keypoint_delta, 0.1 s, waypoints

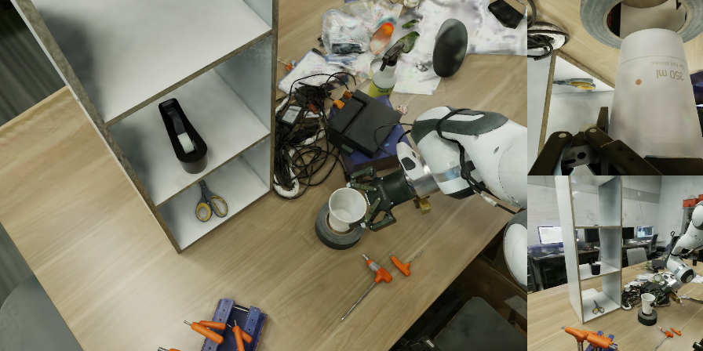R 188 975 393, -81 55 -19, 24 2 -97, 81. Camera 1115, -1 89 45, 100 1 0

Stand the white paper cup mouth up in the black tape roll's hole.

R503509507498500503501500494
